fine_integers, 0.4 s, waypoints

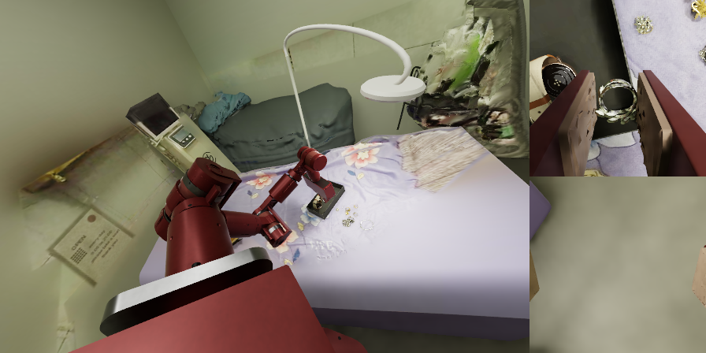R 518 -402 -19, 52 2 -85, 0 -100 -2, 74. L 482 563 103, 9 -5 -99, 10 -99 6, 17. Base. Head 68 56. Camera 232 67 804, 8 78 -63, 85 -38 -36
51768,-40181,-1903,-30041,146,-8487,7389,48219,56323,10284,30781,1553,1369,1707,0,0,0,11800,9759

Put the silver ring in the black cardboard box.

51763,-40185,-1905,-30048,170,-8472,7389,52448,61276,8289,30786,1615,1527,0,-4,0,-3,11785,9759
